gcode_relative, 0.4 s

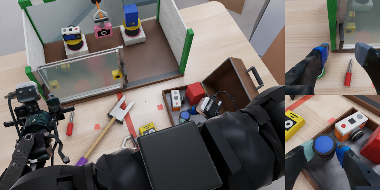R 212 -168 53, 68 55 -49, 63 -78 1, 32. L 349 209 163, 87 -4 -50, -5 -100 -1, 37. Camera -51 66 787, 45 -16 -88, -34 -94 0

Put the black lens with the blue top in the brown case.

T1 G91 G1 X0.9 Y-0.1 Z-10.9 A0.7 B0.1 C0.1 S19.8
T2 G91 G1 X0.0 Y0.0 Z0.0 A0.0 B0.0 C0.0 S38.3
